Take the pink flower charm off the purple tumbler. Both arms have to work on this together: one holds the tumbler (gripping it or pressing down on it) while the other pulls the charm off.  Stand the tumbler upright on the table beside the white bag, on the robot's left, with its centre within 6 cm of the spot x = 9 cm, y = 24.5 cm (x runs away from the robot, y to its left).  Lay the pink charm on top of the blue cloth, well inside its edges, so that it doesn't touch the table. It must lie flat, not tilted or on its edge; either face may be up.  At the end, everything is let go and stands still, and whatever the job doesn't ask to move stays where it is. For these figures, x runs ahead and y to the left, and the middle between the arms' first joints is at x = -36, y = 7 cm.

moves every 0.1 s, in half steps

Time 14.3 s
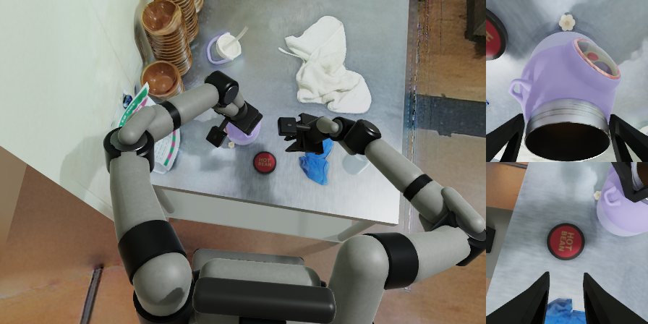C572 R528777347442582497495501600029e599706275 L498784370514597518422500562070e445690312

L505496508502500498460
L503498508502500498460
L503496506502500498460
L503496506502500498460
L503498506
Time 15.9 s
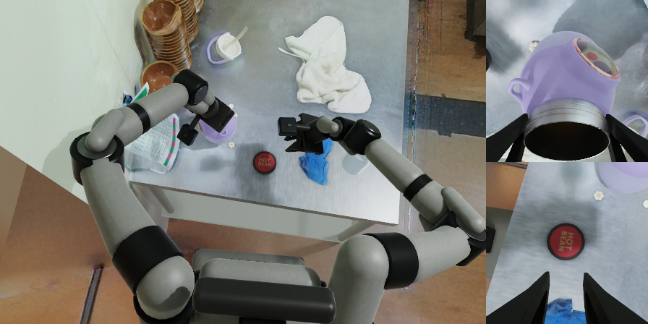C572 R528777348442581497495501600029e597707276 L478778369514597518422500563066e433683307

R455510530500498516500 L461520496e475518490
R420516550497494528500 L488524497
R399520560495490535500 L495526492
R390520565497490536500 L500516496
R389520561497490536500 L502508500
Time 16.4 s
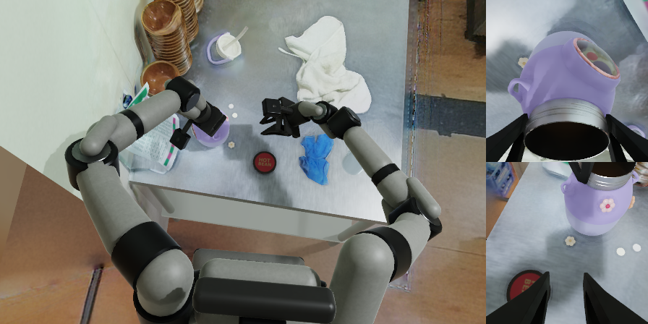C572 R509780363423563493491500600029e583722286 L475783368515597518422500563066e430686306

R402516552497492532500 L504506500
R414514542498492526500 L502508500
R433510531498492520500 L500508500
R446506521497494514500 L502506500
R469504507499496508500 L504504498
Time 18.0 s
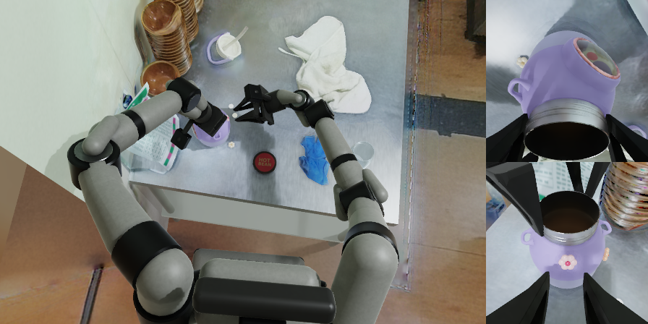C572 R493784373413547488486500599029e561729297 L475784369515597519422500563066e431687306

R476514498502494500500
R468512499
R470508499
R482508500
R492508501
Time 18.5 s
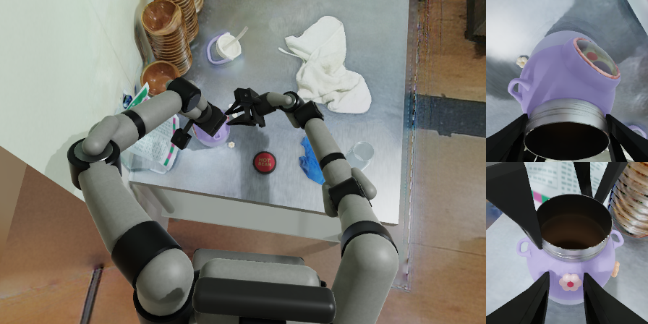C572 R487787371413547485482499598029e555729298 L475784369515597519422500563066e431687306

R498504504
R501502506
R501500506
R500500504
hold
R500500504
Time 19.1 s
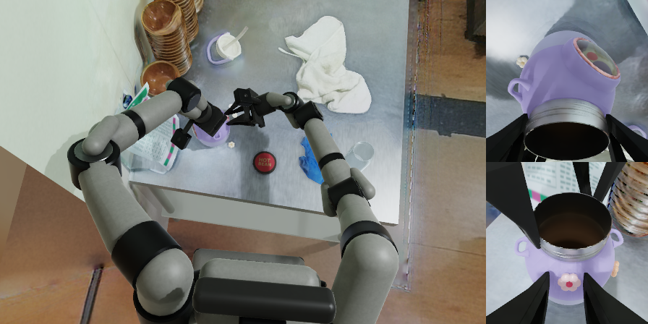C572 R486787372413547485483499598029e555729299 L475784369515597519422500563066e431687306

hold
hold
hold
R502500502
R504498504
R502498504500498500471
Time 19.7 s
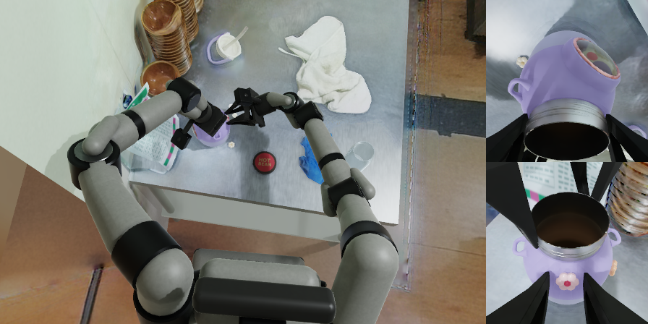C572 R487787372413547486484499599022e555729299 L475784369515597519422500563066e431687306

R502500502500498500471
R498498500500498498486
R498498498500498498486
R500496500500498500486
R504498500
R504494500
R510492501
R516490500
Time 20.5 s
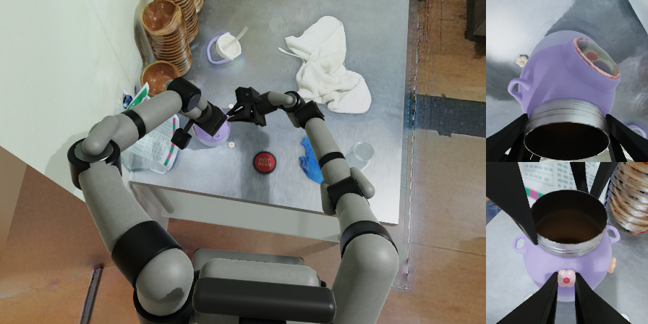C572 R488787373413547486483499599015e555729299 L475784369515597519422500563066e431687306

R520486502
R526482503
R526486503
R524492502
R514498499
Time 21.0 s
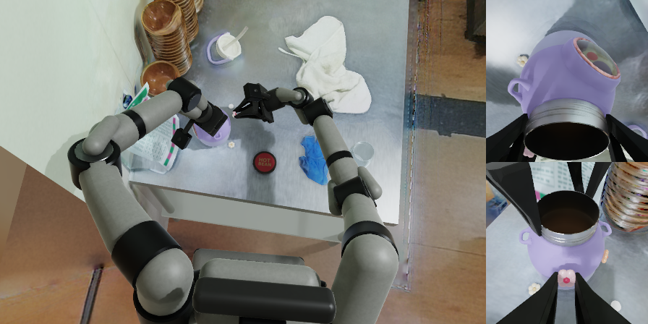C572 R493784374413547486483499599015e558728299 L475784369515597519422500563066e431687306

R506498499
hold
hold
R528488499500500498490 L498500498500500500524
R552480501499500494490 L498500500500500500524
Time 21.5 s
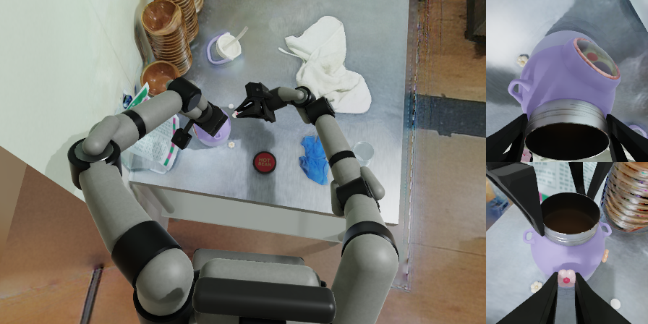C572 R495782374413547486483499599015e561727297 L475784369515597519422500563077e431687306

R581492488502502478490 L498500500500500500521
R592508471505502463490
R591520463506502459490 L500478502
R591526465506504457490 L502458504
R583526462508504457490 L511444509
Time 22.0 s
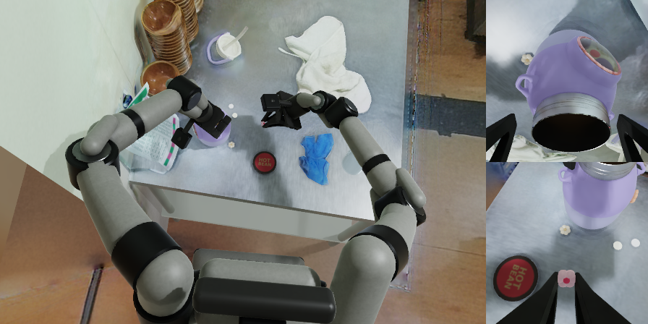C572 R514785365432572488483501598015e580720290 L476781369516597518423501563089e431685306

R581524462510502455490 L518442516
R585524462510502455490 L530446521
R583522464510502455490 L539452524
R581522464508502457490 L538460522
R579520464508502457490 L530466519
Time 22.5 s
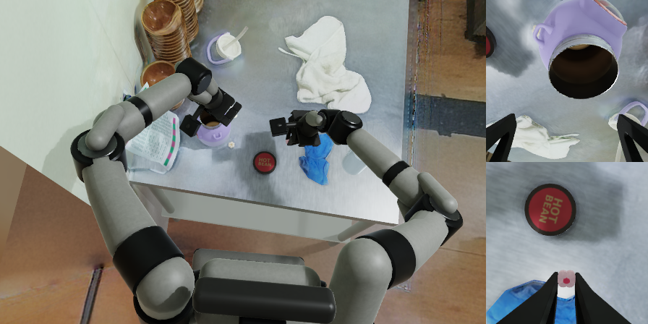C572 R533791354465593493483501599015e590709284 L483770373516597518423501563089e435681308

R579520464510502457490 L515480513
R575518463510502457490 L505490506
R571532469509502463490
R566546476509502469490 L496498502
R549556483506502479490 L498498502
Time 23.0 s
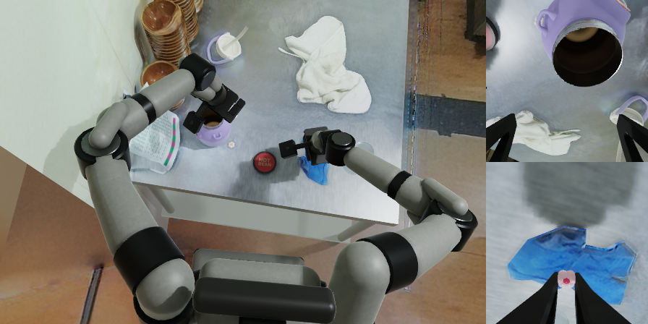C572 R550800346497600500485500599015e593705281 L485768374516597518423501563089e436681308

R529560487501500490490 L496498500
R520548496
R502534498
R496522502
R498516502
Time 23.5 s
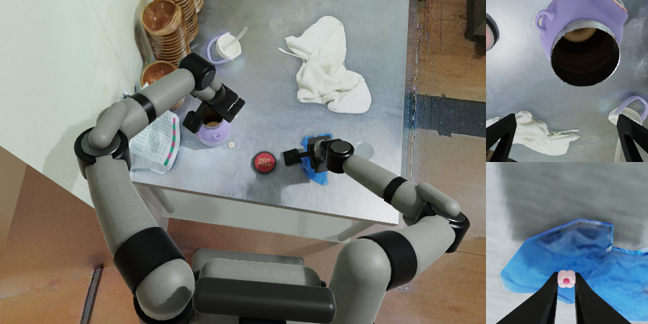C572 R554809344501600499485501599015e592709281 L485768374516597518422500563089e436681308

R496508502
R496504504
R498502504
R498502504
R498502504
R498502504
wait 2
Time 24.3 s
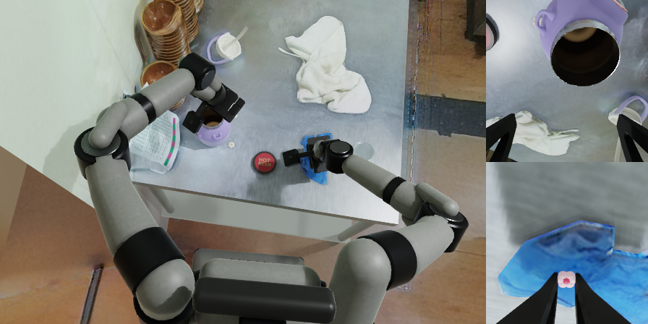C572 R554810344500600500485500599015e592709281 L485768374516597518422500563089e436681308

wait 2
R500500500500500500522
R500500498500500500522
R500496500500500500519
R500494500
R500478500
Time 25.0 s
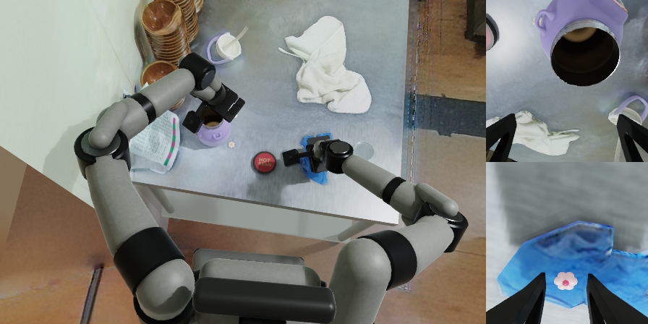C572 R553809344500600500485500599035e592709281 L485768374516597518422500563089e436680308

R502464498
R504442500
R510434495
R509444493
R507458493
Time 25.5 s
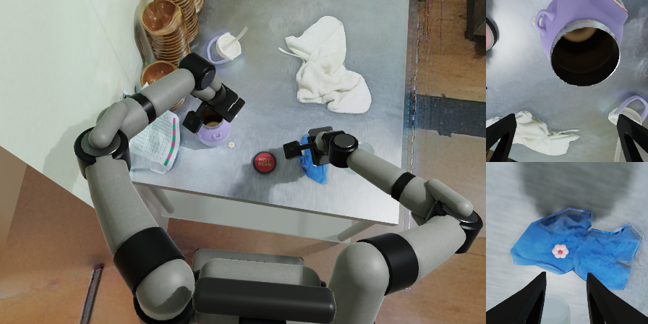C572 R553796346500600502484498599035e594702280 L485768374516597518422500563089e436680308

R507480489
R505494487
R505500487
R503500490
R503500490
R503500490
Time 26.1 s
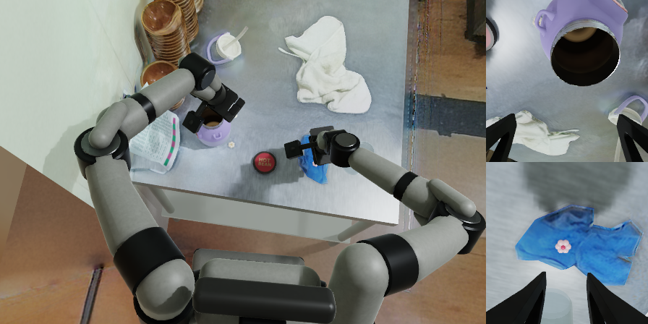C572 R553795345500600501484499599035e595700280 L485768374516597518422500563089e436680308

R503498494
R502498496
hold
hold
hold
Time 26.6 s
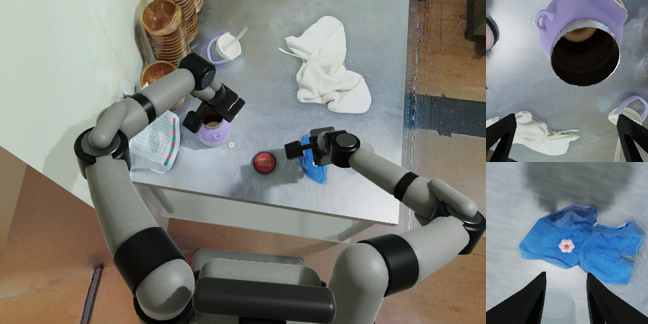C572 R553795345500600500485500599035e595700279 L485768374516597518422500563089e436680308

hold
hold
hold
hold
hold
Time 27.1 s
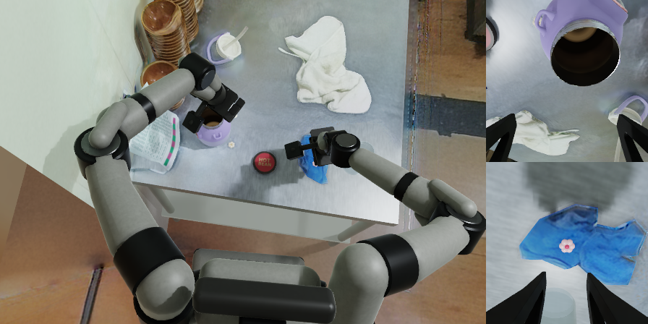C572 R553795345500600500485500599035e595700279 L485768374516597518422500563089e436680308

hold
hold
hold
hold
hold
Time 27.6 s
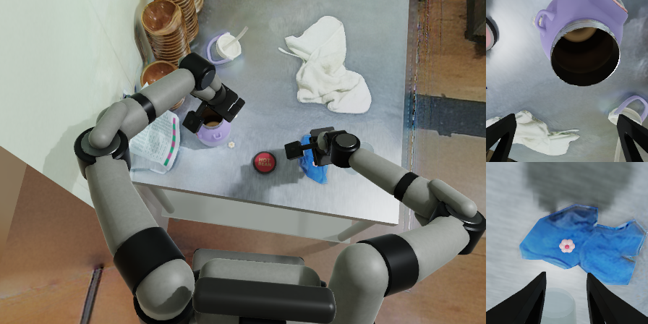C572 R553795345500600500485500599035e595700279 L485768374516597518422500563089e436680308

done
